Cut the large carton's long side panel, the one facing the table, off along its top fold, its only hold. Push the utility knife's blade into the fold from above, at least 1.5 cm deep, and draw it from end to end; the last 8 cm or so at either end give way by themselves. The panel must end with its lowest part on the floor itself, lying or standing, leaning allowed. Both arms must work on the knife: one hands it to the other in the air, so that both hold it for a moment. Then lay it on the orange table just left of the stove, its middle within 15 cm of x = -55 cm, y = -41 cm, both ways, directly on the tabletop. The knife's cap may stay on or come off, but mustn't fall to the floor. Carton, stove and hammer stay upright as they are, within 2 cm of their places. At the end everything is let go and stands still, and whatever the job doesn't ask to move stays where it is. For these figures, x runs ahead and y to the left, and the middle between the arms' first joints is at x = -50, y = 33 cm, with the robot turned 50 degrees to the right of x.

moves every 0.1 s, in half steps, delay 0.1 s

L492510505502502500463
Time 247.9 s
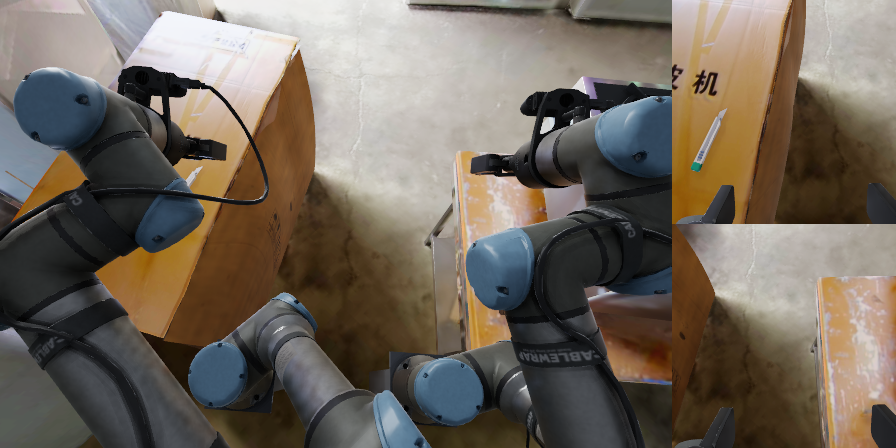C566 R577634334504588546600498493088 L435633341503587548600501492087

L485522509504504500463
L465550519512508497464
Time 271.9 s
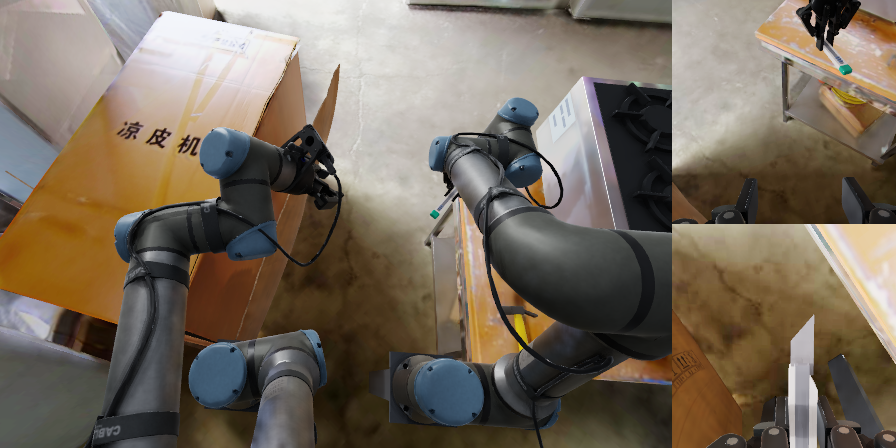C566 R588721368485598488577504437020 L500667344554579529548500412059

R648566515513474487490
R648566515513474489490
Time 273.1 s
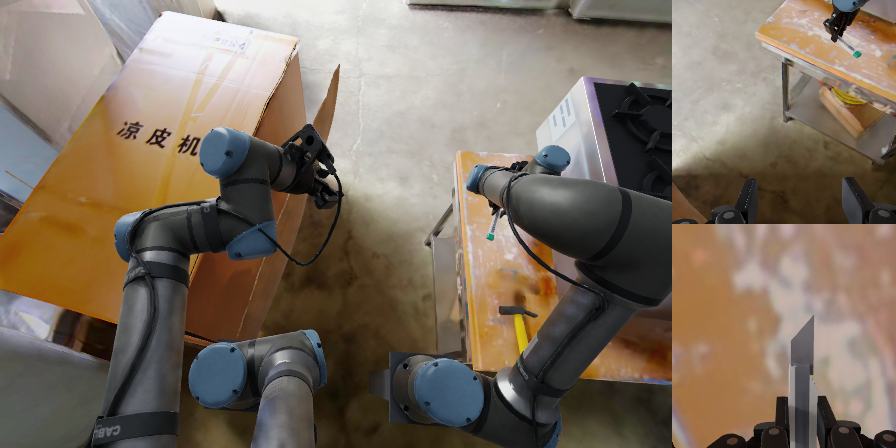C566 R637758373500600500592500461020 L500667344554579529548500412059

hold
hold
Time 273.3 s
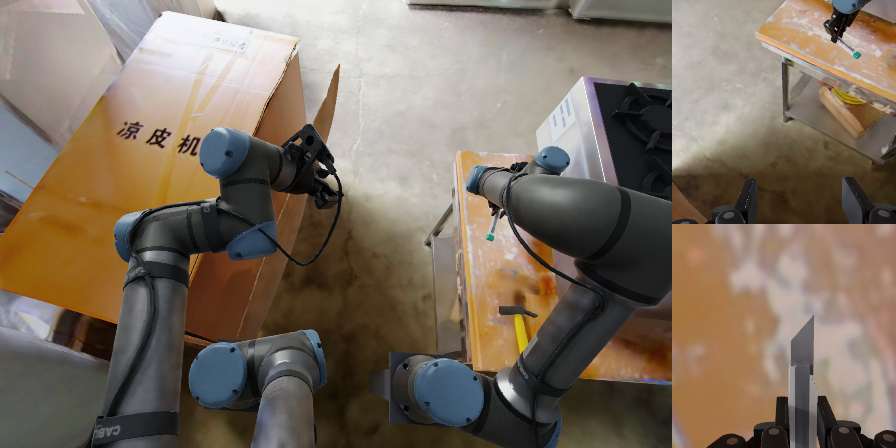C566 R638759373500600500592500461020 L500667344554579529548500412059

R500504500
R500506500
R500508500
R500508500
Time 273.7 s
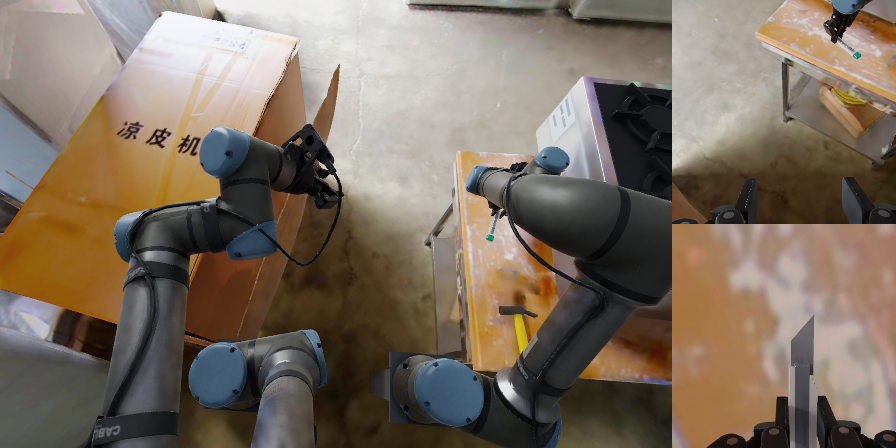C566 R638759373500600500592500461020 L500667344554579529548500412059

R500506500
R500506500
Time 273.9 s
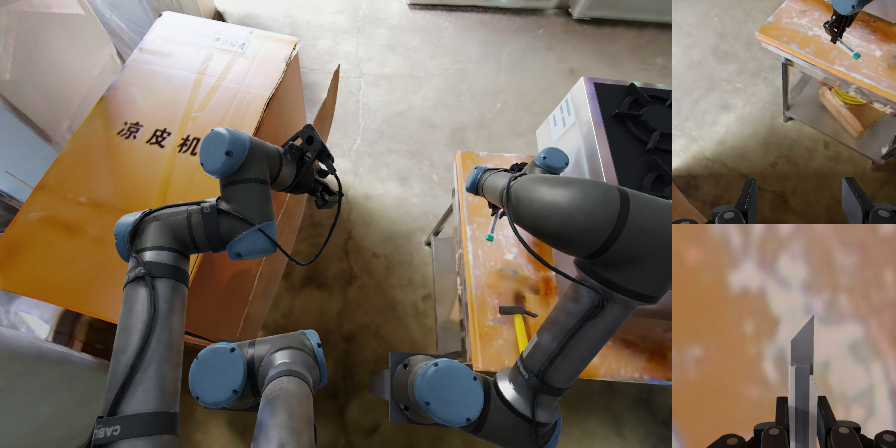C566 R638760373500600500592500461020 L500667344554579529548500412059

R500506500
R500506500
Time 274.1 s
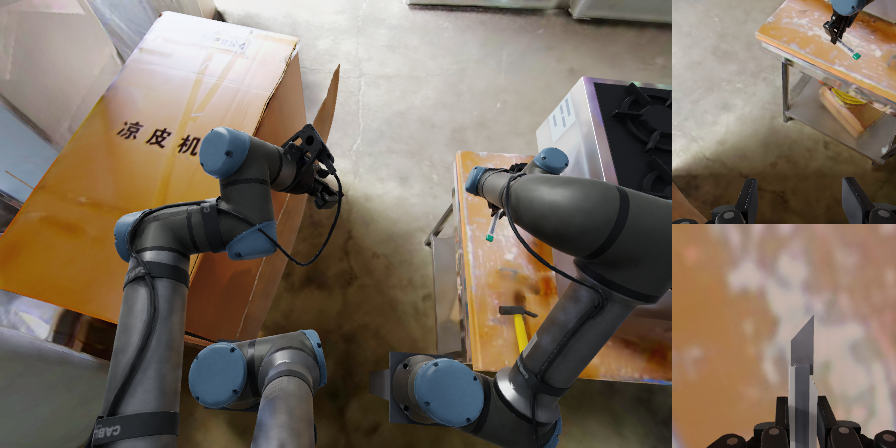C566 R638760373500600500592500461020 L500667344554579529548500412059

R500506500
R500506500
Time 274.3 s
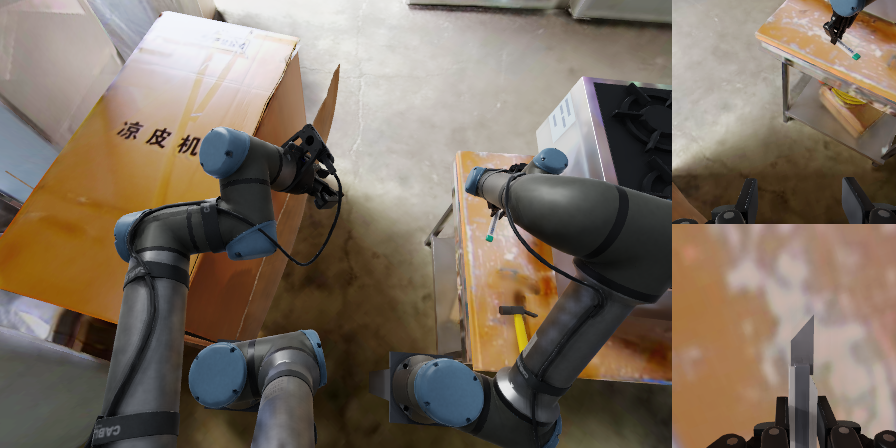C566 R638760373500600500592500461020 L500667344554579529548500412059

R500506500
R500506500
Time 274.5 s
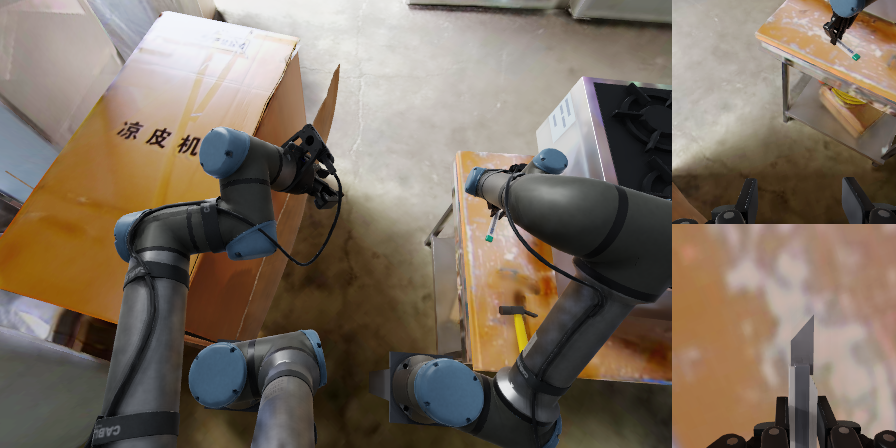C566 R638761373500600500592500461020 L500667344554579529548500412059

R500506500
R500506500
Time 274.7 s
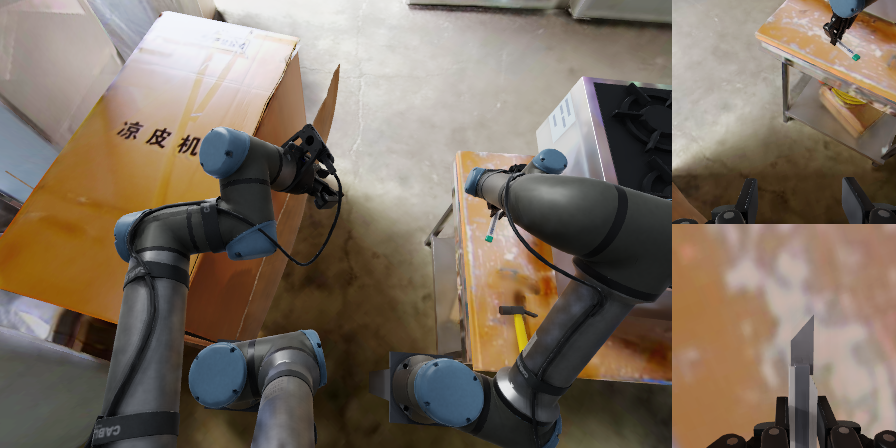C566 R638761373500600500592500461020 L500667344554579529548500412059

R498506500
R498506500
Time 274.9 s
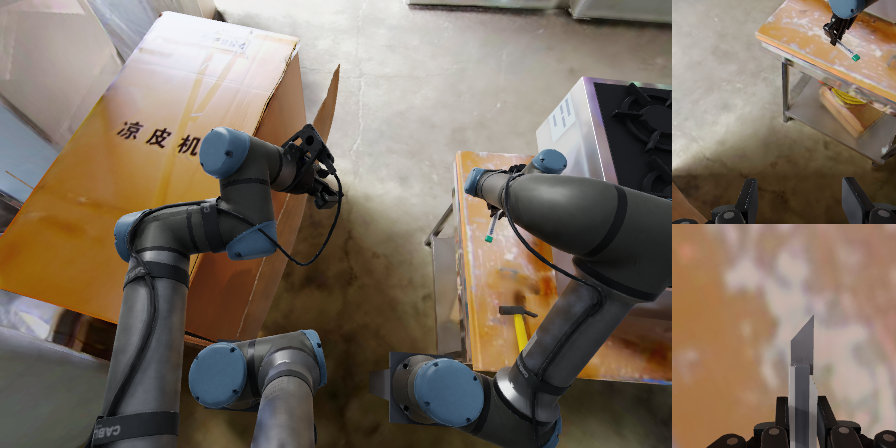C566 R638762373500600500592500461020 L500667344554579529548500412059

R500500500
hold
R500498498
hold
R500498500500500500540
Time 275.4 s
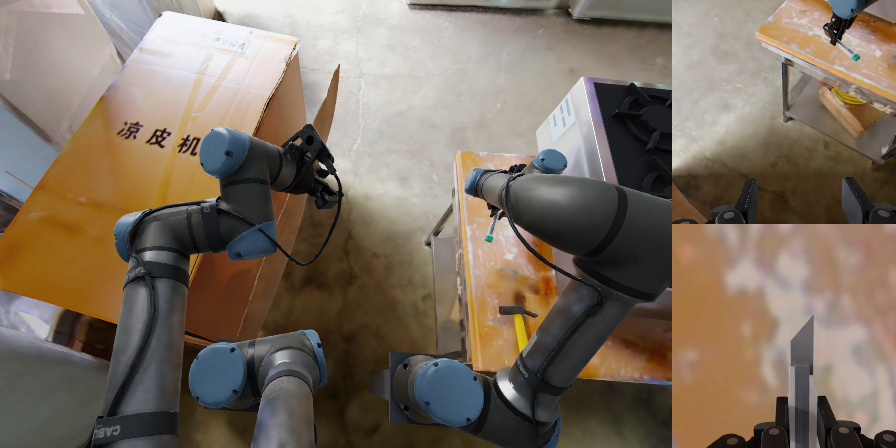C566 R638761373500600500592500461020 L500667344554579529548500412059

R500498500500500500540
R500490500500500500540
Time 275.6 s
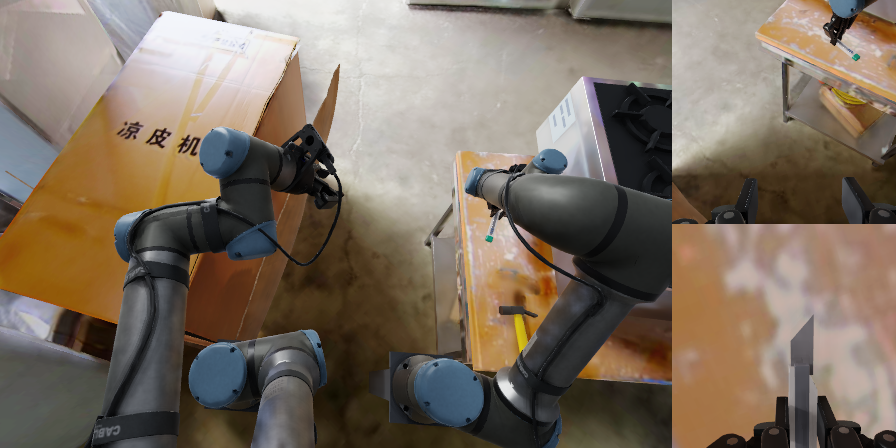C566 R638761373500600500592500461025 L500667344554579529548500412059

R500480500500500500530
R500456500502500500519
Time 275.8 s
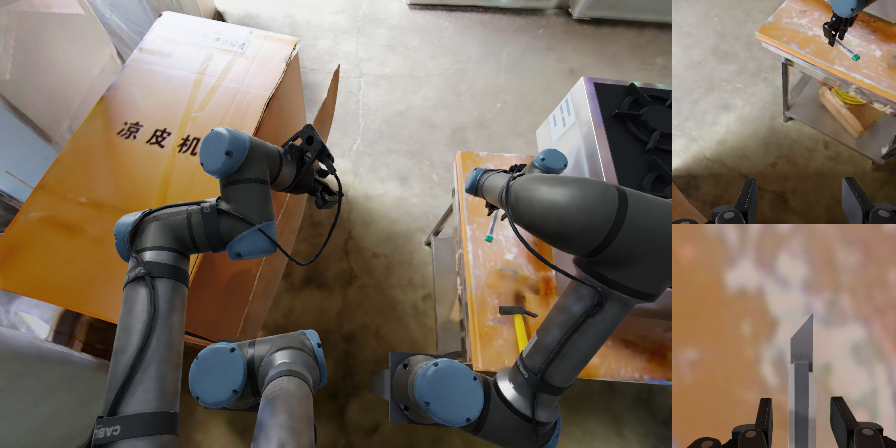C566 R638761373500600499592500461047 L500667344554579529548500412059

R500438500500500500507
R500414500
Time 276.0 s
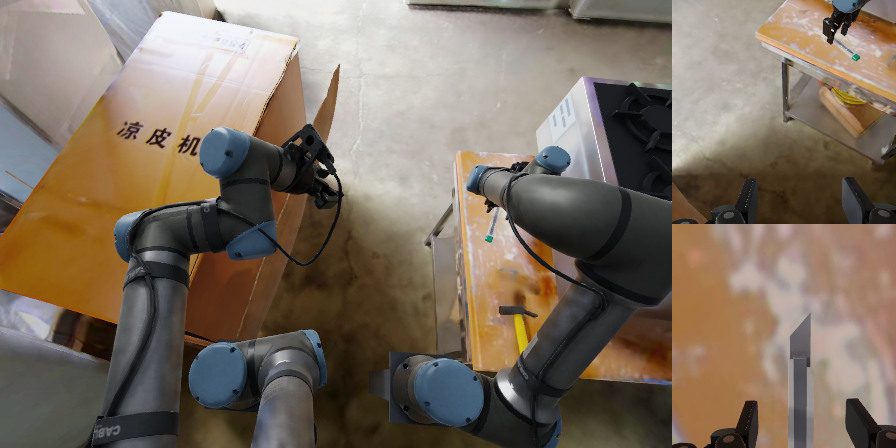C566 R638756373500600500592500461060 L500667344554579529548500412059

R500402500
R500404502
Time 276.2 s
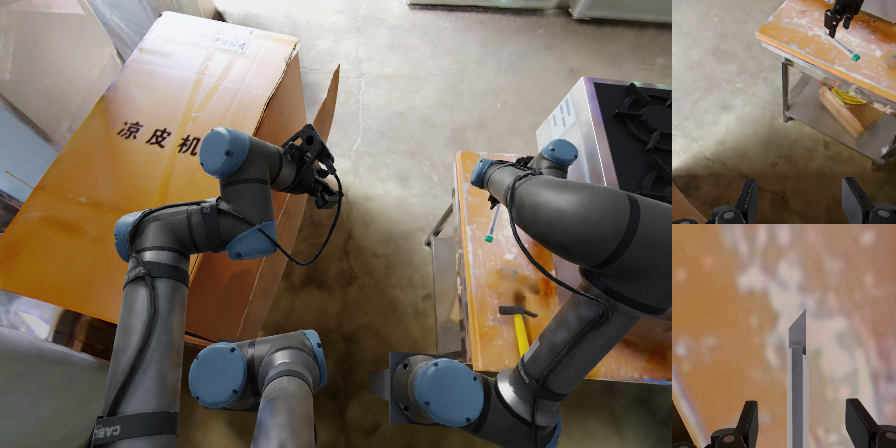C566 R638749373500600499592500461060 L500667344554579529548500412059

R500418502
R500444502
